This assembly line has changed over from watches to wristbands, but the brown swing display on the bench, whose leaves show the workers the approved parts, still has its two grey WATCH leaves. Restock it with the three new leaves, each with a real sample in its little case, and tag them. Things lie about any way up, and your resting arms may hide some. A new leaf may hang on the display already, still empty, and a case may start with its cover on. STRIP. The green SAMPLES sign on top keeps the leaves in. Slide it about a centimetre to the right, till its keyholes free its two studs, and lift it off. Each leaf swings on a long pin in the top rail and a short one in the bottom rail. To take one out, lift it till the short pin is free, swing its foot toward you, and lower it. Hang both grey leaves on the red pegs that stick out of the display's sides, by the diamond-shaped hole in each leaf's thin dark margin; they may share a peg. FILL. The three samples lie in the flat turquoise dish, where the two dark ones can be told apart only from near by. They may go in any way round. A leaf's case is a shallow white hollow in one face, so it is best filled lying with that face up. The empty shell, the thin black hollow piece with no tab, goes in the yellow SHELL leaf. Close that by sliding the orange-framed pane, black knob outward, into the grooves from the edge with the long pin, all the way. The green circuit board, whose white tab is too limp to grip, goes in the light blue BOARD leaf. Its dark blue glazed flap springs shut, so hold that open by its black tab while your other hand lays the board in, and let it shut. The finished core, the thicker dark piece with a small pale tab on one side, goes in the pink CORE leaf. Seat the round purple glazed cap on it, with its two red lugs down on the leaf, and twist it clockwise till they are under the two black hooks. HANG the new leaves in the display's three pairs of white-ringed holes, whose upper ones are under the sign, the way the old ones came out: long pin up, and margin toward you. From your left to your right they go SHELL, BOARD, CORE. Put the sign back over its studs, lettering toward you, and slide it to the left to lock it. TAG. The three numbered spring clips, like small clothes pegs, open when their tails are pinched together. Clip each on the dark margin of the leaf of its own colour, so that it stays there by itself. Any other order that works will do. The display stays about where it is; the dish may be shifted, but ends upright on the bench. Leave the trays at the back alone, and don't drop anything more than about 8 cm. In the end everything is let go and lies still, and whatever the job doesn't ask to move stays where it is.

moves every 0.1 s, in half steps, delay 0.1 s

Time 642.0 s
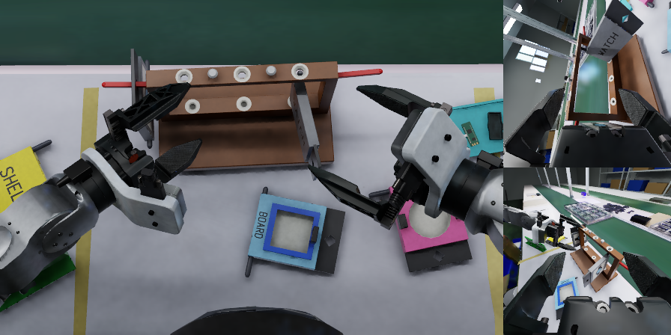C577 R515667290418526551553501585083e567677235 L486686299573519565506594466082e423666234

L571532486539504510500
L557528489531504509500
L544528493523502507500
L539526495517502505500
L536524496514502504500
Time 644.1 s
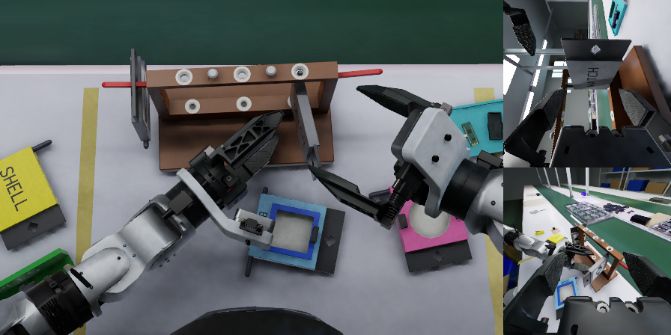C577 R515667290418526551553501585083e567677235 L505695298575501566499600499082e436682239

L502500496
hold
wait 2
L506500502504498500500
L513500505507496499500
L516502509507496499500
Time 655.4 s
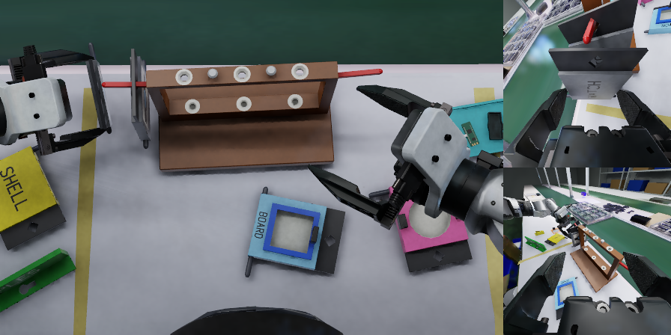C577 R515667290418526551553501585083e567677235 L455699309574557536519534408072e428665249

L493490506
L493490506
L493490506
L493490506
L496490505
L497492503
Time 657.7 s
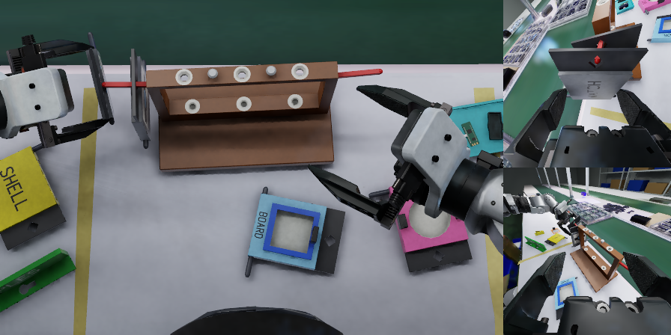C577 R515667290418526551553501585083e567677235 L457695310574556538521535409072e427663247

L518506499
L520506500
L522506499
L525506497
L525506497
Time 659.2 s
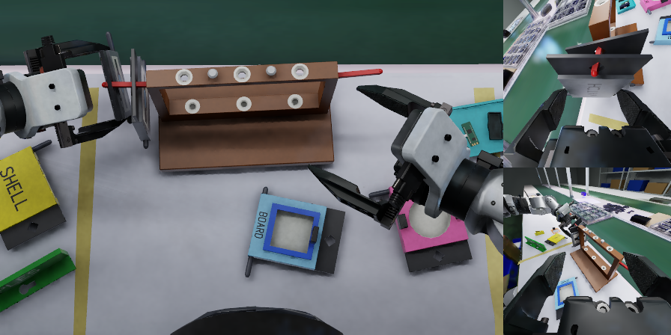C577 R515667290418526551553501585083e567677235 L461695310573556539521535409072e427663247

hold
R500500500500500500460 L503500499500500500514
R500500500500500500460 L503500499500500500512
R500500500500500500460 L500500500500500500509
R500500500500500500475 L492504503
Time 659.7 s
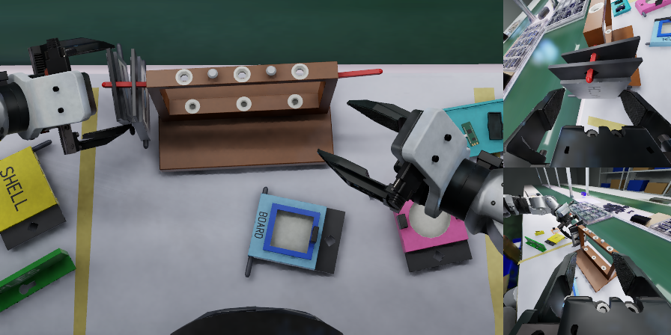C577 R515667290418526551553501585037e567677235 L462695309574556537519535408082e427663247

R500500500500500500487 L492504503
L497502503
hold
hold
hold
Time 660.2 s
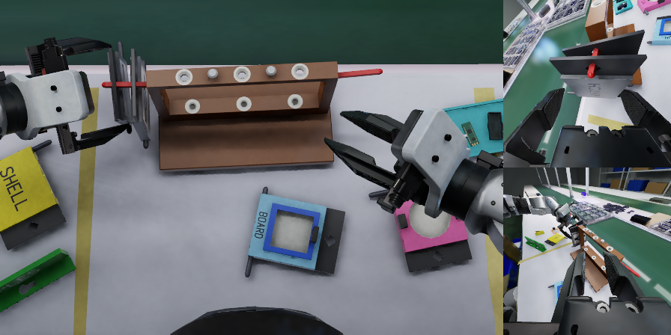C577 R515667290418526551553501585025e568676235 L461696310574556537520535408082e426663247

R520494504493506495500 L487490495
R540488508487512490500 L475480487
R554492510482518486500 L480466481499500502500
R557500509479518487500 L493454482
R555508508479520487500 L509452480497502503500
R554512510479520487500 L515454480496502505500
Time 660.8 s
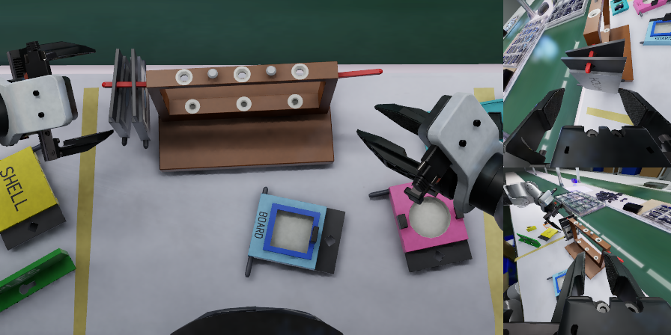C577 R524666292427540556562503578025e571671237 L458690306572559536519534408082e423659244

R551522508479520487500e527462487 L523454477494502508500
R551528508480520485500e528460479 L528454475494504508500
R546532509481518488500 L537456468493504512500
R544534510482518490500 L544460462492506514500
R544540510483520489500 L555472456490506520500
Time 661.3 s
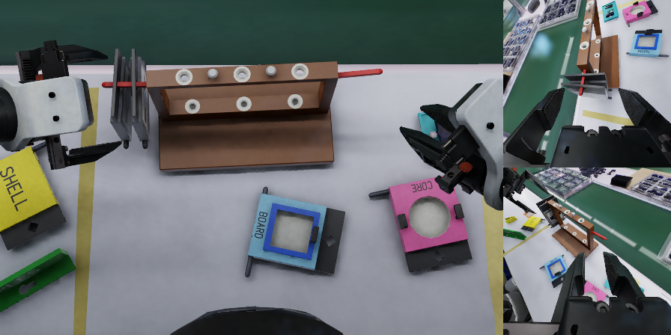C577 R534672293440555558573507569025e576664235 L464681300567567531513531406082e421652242

R544544508484520487500 L563484453488508523500
R538536507488516488500e513478484 L550496458489506521500
R536536507488516488500e514474482 L550510458486504522500
R532534507490514492500 L558518459487506525500
R526536506490512494500 L562520461487506527500
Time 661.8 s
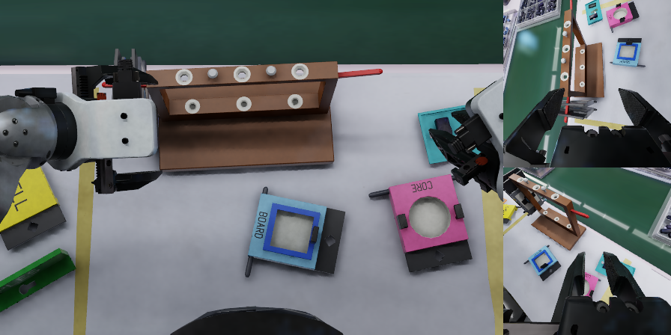C577 R542681295453566558581506558025e577661233 L479678291559578521501525403082e424647247

R534538508489514491500 L557528463486504529500
R539540510489516489500 L554530464486502529500
R538540507489516489500 L553530466488504530500
R538542507489516489500 L551534467488504530500
R537546505489516489500e503494499 L551540465486504529500
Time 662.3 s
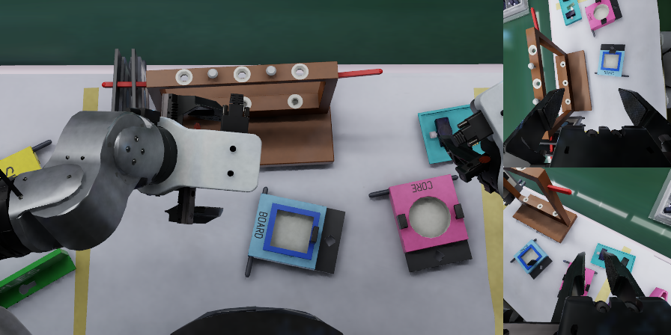C577 R548690295462574555586506550025e577661232 L494682282543590510489517402082e437647262

R537544505489516489500e503494499 L549540466487502527500
R534544506489514489500 L547544470489502526500
R531544504489514491500 L544548473490502524500
R531542504489514491500 L540548478491502522500
R524528504494510493500 L524534489493498517500
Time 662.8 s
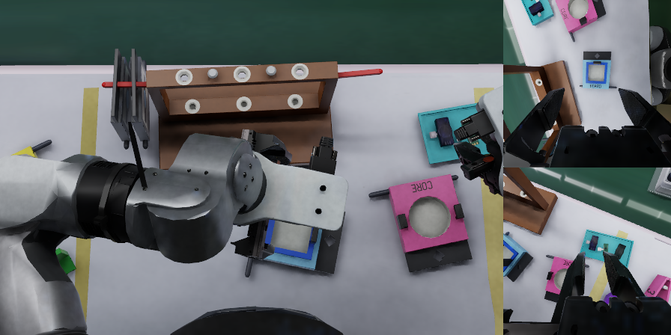C577 R555700295473582551591504541025e577662233 L505692274527596500480505402082e455649271

R522522505494508493500 L519530491495498511500
R520520504496508494500 L516530492496500509500
R520520504496508494500 L520530489497502507500
R518516503496506494500 L516526494499502508500
R516512504498506495500 L513520495
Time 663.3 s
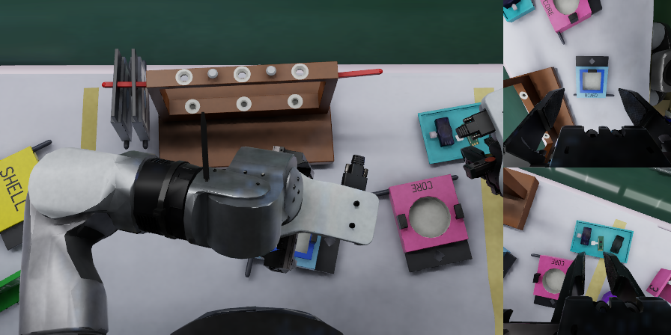C577 R558706295479585548593503537025e576663234 L510698271520598496479500402082e463650272

R513508505 L509516499
R511506505499504497500 L509514499501500503500e513490501
R511504505 L508512497e513484501
R509504504499504497500 L509510493497500503500
R509504504 L509510493497500503500
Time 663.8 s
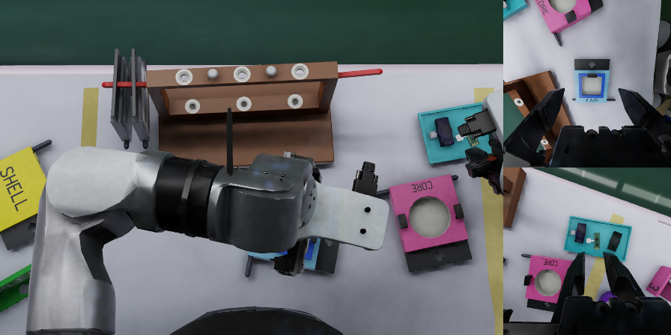C577 R559708295481586547594502535025e576664235 L511701271517598497479501402082e466650272

R508502506499504497500 L509510495
R508500506 L507508499
R507498505 L504504500e504486500
R507498503 L503502499e504484502
R507498503
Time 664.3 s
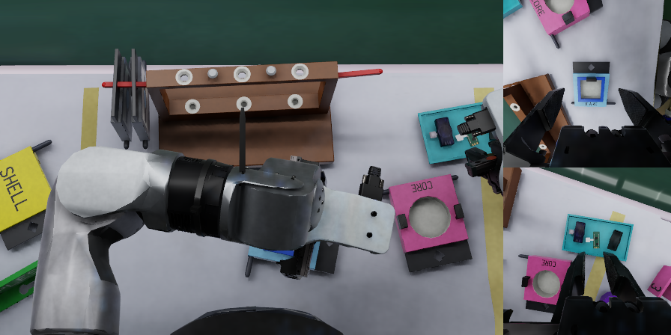C577 R560709295481587546594502534025e576664235 L512702270516599497479500402082e467649272

R506498502
R505496504
R503496503
hold
hold
hold
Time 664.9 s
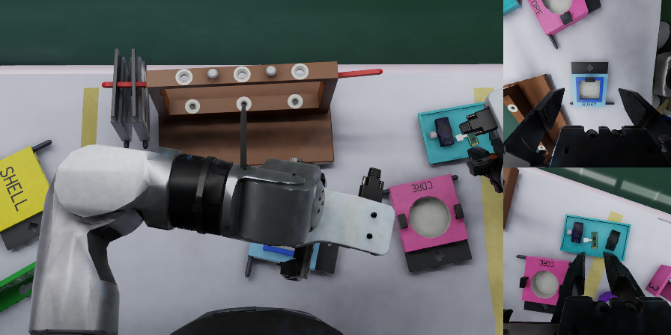C577 R560709296482587546594502533025e576664235 L512702270516599496479500402082e467648272

hold
hold
R502504505 L503506503498502499460
R502508510 L504512506499502497460
R500514511 L505520504499500497464
R497518507 L505522504501500498484
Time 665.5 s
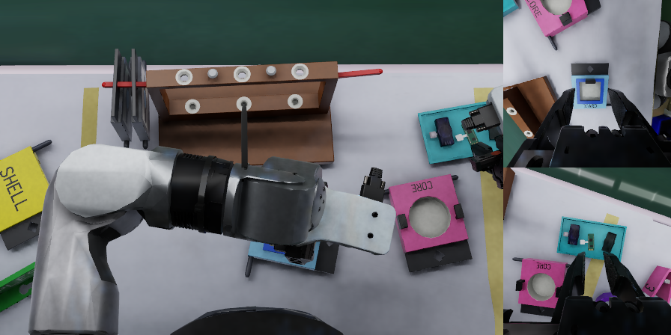C577 R561709297483587547595500533025e575664236 L513704271517598495478499402039e467648272

R496516505 L504522502501500498494e503498499
R497510503 L504514502e502490501
R495508502 L502512496
R495508502 L502512496
R494508504 L501512498
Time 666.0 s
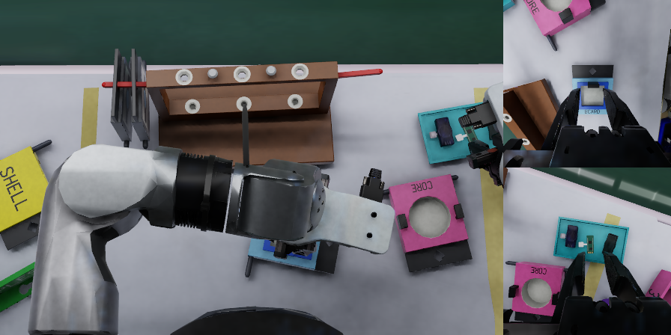C577 R561711298484587547595500532025e575665237 L513707271518598497478501402034e467648272

R495508502 L502514494
R495508502 L502514496
R497508503 L503512497
R496508500 L503508499e504494500
R496506498 L503506499e504494500
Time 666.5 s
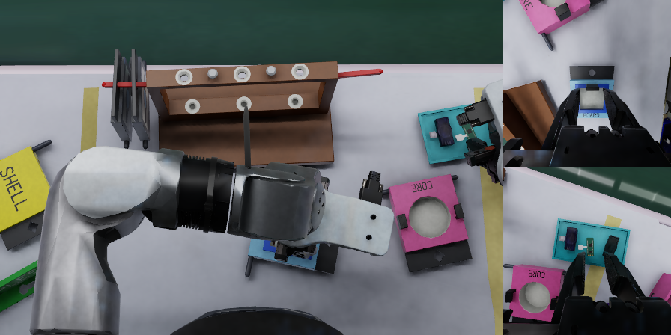C577 R561712299484586547595500533025e574665237 L514709271518598497478500402034e468649272

R495506496 L500504496
R495506496
R495506496
R495506496
R497506497
R497506497
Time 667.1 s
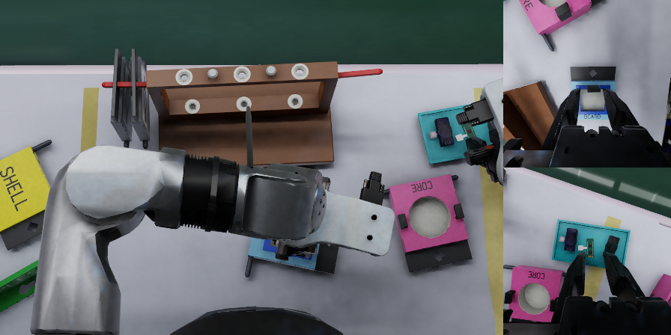C577 R561712300483586548594500533025e574665238 L514709271518598496478500402034e468648272

R497504497
R497504497
R500504496
R500504496
R499504497
R500504496
R500504496
R500504496
R500504496
R500504496498500499495
R502504496498500499495
R500504496498500499492
R502498501500500500492
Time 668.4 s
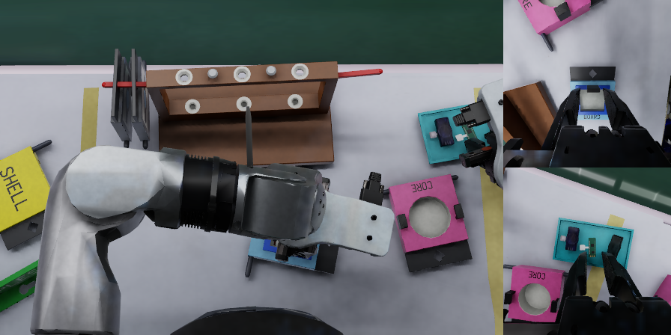C577 R560713299483587547594501533018e574666238 L514709271518598496478500402034e468648272

R504498502501502498492
R504498502501502498494
R506498502501502498495
R504498500501502498495
R504498500501502498495
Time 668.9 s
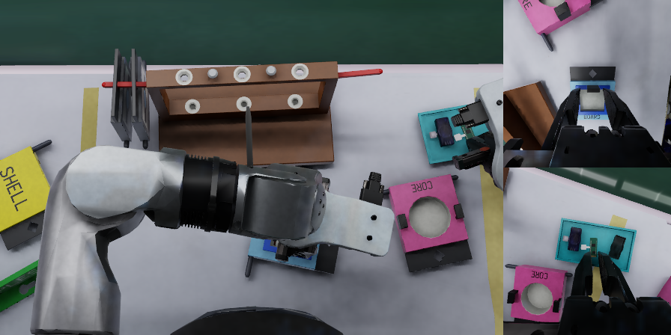C577 R559713299482587547594502534009e574666238 L514709271518598496478500402034e468648272

R504498500501502498495
R500498500500500500506
hold
hold
hold
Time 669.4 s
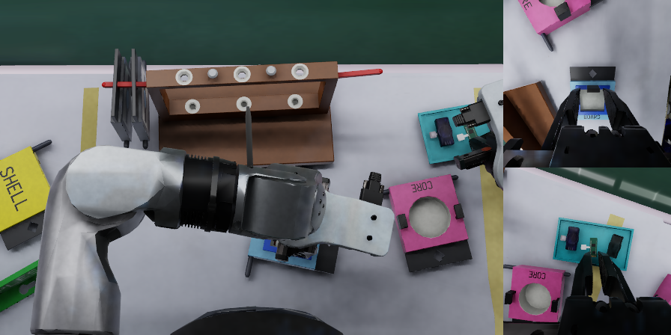C577 R560713299483587547594500533009e574666238 L514709271518598496478500402034e468648272

L500500500500500500495
L500500500500500500495
L500500500500500500494
L500500500500500500494
L500500500500500500494
L500500500500500500494
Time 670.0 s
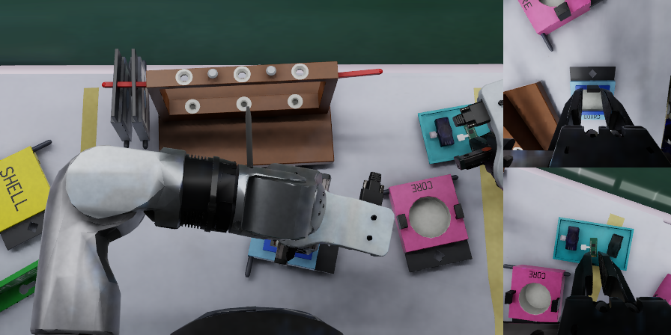C577 R560713299484587547594500533009e574666238 L514709271518598496478500402023e468648272

L500500500500500500494
L500498500500500500494
L500500500500500500494
L500500500500500500494
L499500502500500500495
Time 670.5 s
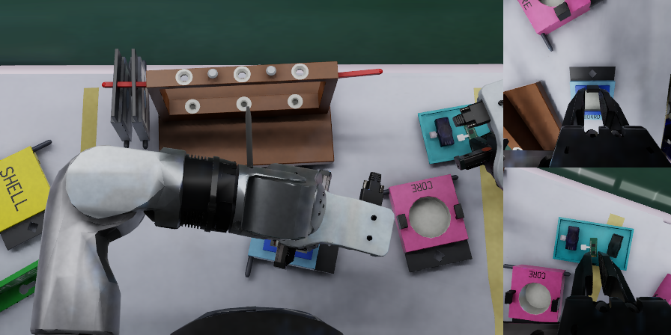C577 R560713299484587547594500533009e574666238 L514709271518598496478500402018e468648272

L499500502500500500507
L499500502
L500500500
L500496500500500496500
L500494500498500488500
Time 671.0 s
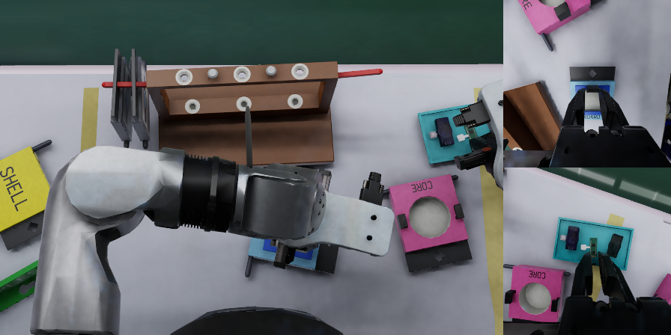C577 R560713299484587547594500533009e574666238 L514709271518598496479500402018e466649272

L498488499495500476500
L501482498492502466500
L499478497491502459500
L502478496492504458500
L502478496493504456500
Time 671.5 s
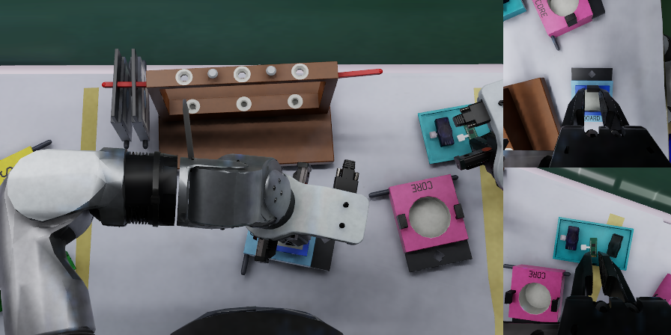C577 R560713299484587547594500533009e574666238 L512707272541591491481499402018e454650270

L502478496494506456500
L499476497494506456500
L499476497494506456500
L496476498493504456500
L496478498493504456500
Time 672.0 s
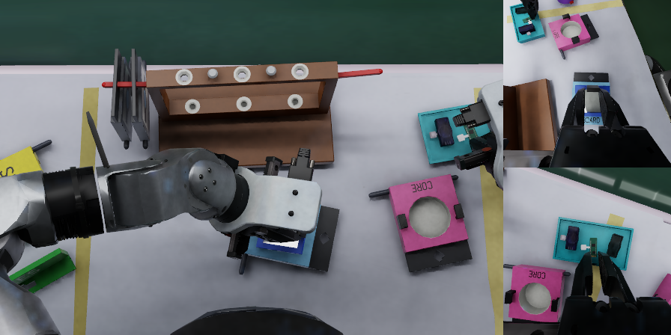C577 R560713299484587547594500533009e574666238 L510703272567573486481499402018e439655263

L494478500493504456500
L493478501494504456500
L490478502494504456500e481542464
L490480502494504456500e486546466
L494484504497504471500
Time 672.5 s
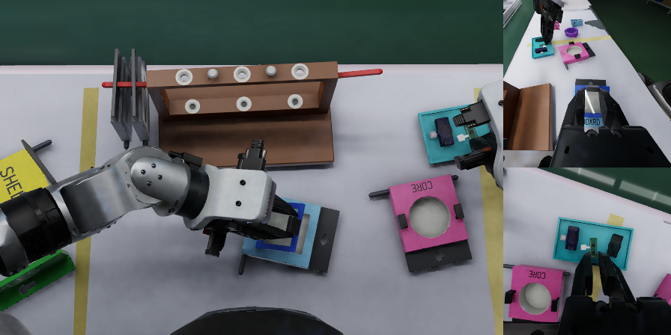C577 R560713299484587547594500533009e574666238 L508700272587546481480498402018e433662256

L495486502498504473500
L493488501497502475500
L492486503497500471500
L492488503496500474500
L492490503496500474500
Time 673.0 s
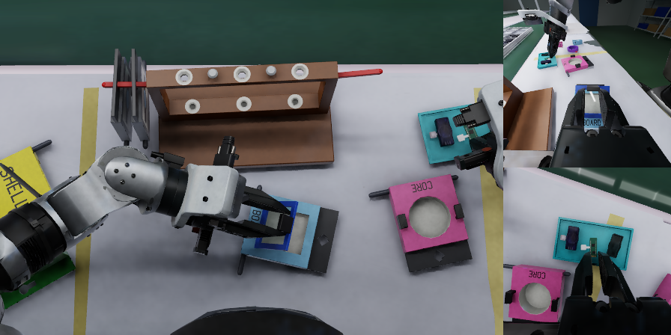C577 R560713299484587547594500533009e574666238 L506699272593530479478499402018e433668252

L492490503494500474500
L492492503497500477500
L495492502497500486500
L497494501499500493500
L500496500
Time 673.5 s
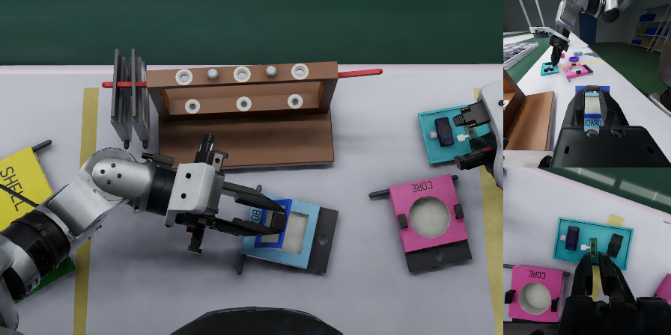C577 R560713299484587547594500533009e574666238 L504698273596518478478500403018e434672250

L502494501
L503496499
L503496499
L503496499
L503496499
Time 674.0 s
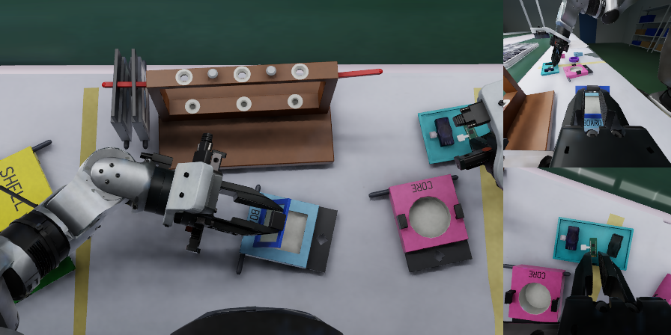C577 R560713299484587547594500533009e574666238 L504698273596517478478499402018e434672250

L503496499
L503496499
L503496499
hold
hold
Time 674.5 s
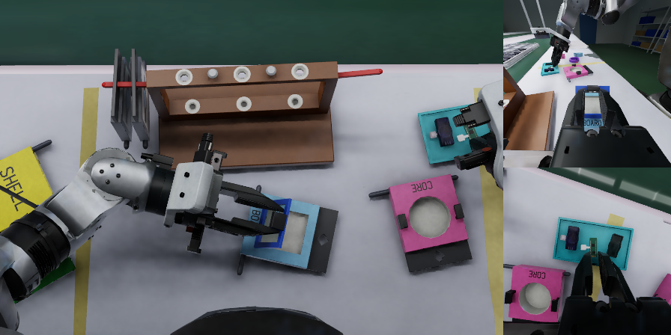C577 R560713299484587547594500533009e574665238 L504698273596517478478499402018e434672250

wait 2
R496468498500494500500
R492434494500488500500
R467434480499476502500
R443458470498464504500
R425482462498460504500
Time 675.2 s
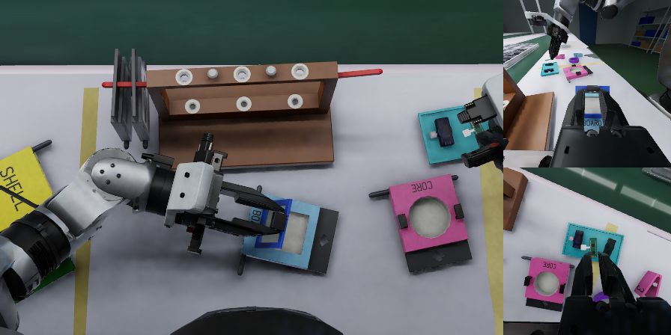C577 R557703297479587545590499544009e576661238 L504698273596516478478499402018e434672250

R424494459497460501500
R435500464497470503500
R437504463497472503500
R431504462498472504500
R433506463497472503500
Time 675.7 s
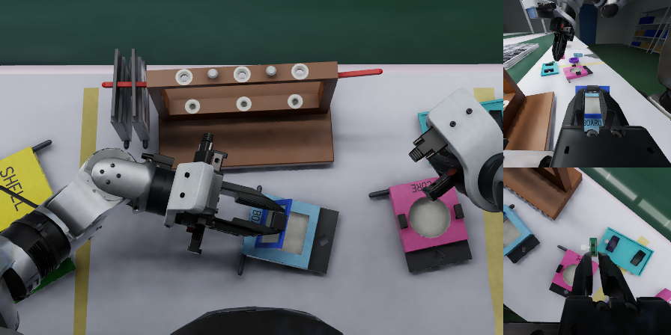C577 R542701290467586538576500565009e576660238 L504698273596516478478499403018e434672250

R431508462497472501500e495502513
R427508461497470501500e492500518
R427512456495470502500
R425514456495470502500
R428514455496472500500
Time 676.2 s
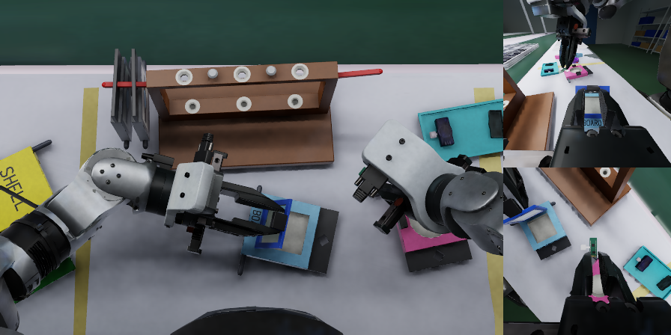C577 R527702283459586530560500580009e574661242 L505698273596516478478499403018e434672250

R433514457496474498500
R457512469496482498500e491496520
R466512473496484498500e495486517
R467514475496486500500
R459514474497486503500
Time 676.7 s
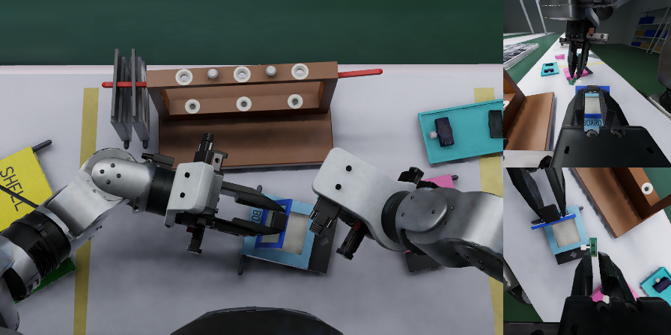C577 R517704277456587524547500588009e571662247 L505698273596516478478499403018e434672250

R468510478497488501500
R475508481497490501500e495494513
R478508484497490501500e497488512
R480508485497492501500
R480508485497494503500
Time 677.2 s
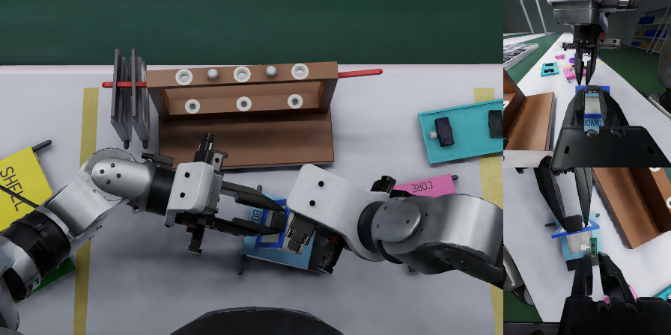C577 R512705275455587521541499591009e569663250 L505698273596516478478499403018e434672250

R482506486497494501500
R483504489497494501500
R485504489497494501500e495494511
R491504490e500492506
R494504493
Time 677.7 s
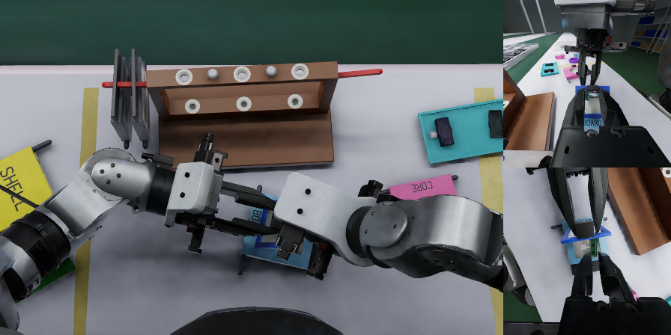C577 R510706273454587520538499593009e568663251 L505698273596516478478499403018e434672250

R494502493
R495502496
R497502497
R497502497
hold
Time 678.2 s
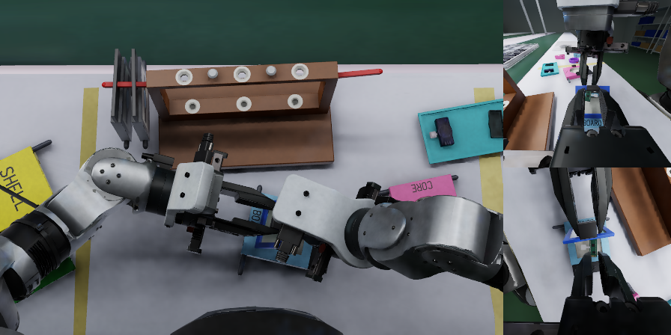C577 R509706273454587519537500593009e568662251 L505698273596516478478499403018e434672250

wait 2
R492508499499502502500
R487512499499504502500
R487514501
R495514502
R500514500
R502514501
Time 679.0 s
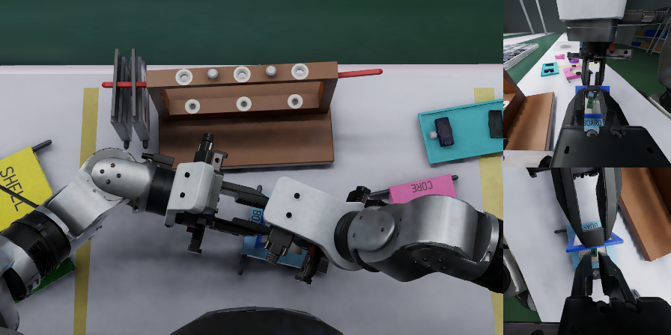C577 R507708272453586519539501592009e567665251 L505698273596516478478499403018e434672250

R501512503
R501514503
R501514503
R501508503
R501504503
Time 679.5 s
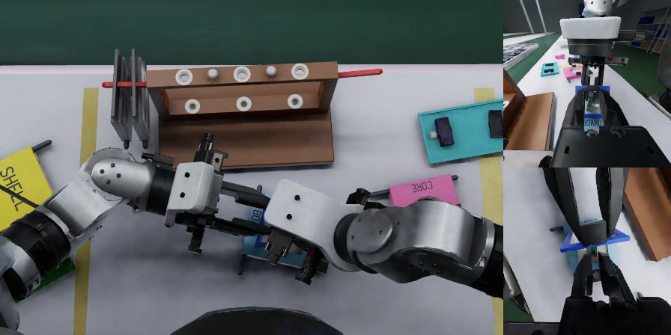C577 R507711272453586519539501592009e567666251 L505698273596516478478499403018e434672250

hold
hold
hold
hold
R501500503500502500514
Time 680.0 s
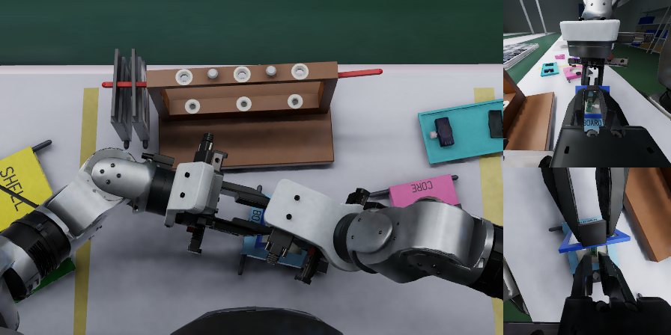C577 R507711272453586519539501592009e567666251 L505698273596516478478499403018e434672250

R500500500500500500510
R500500500500500500506
hold
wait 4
R500492500
R500484500
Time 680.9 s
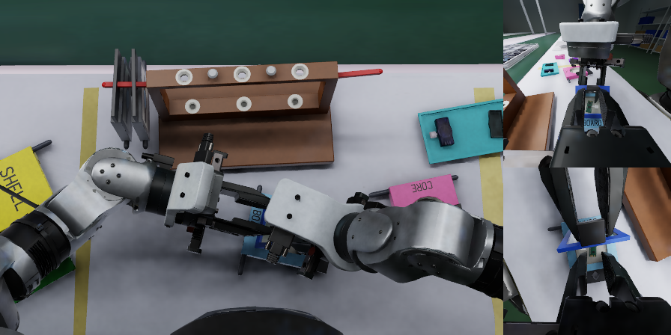C577 R507711273453586520540501592019e567665251 L505698273596516478478499403018e434672250

R506464496
R514450493
R512462492
R505482493
R499494497
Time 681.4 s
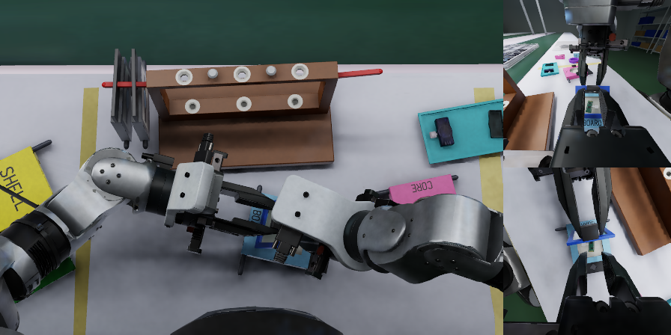C577 R509704272453586519539501592019e568662251 L505698273596516478478499403018e434672250

hold
hold
hold
hold
hold
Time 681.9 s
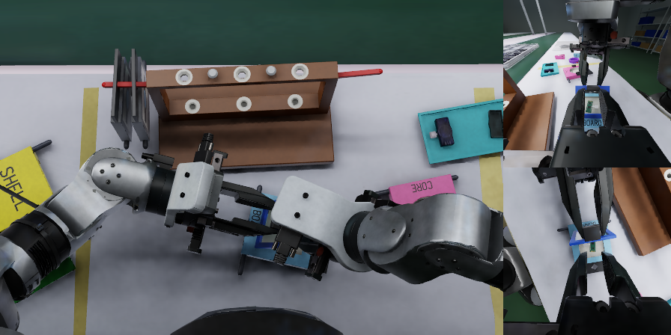C577 R508704272453586519539501592019e569662250 L505698273596516478478499403018e434672250

hold
hold
R527494513501502509500
R552486526499502517500
R570478545506502522500
R535476534509496519500
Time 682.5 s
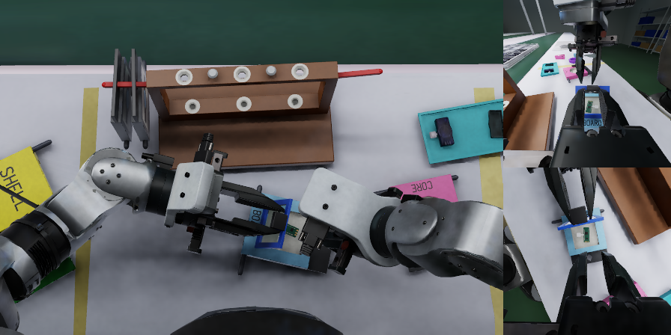C577 R517703274448583518542507591019e574658244 L505698273596516478478499403018e434672250

R538478538510496517500
R546478535505496519500
R567480543505500519500
R546482535506498518500
R540484530505498513500
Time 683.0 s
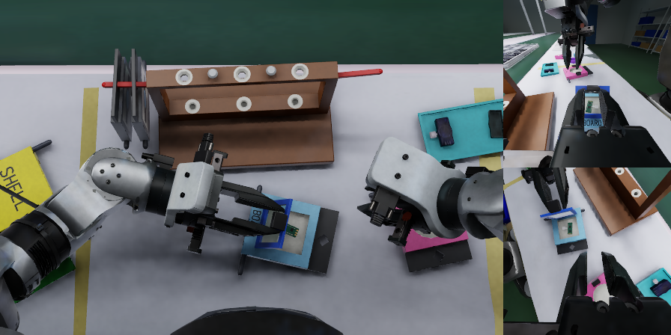C577 R527699281436575519540511591019e578652236 L505698273596516478478499403018e434672250

R537486524504498510500
R538490523503500508500
R535492519501500507500
R531494515
R526496511503500503500
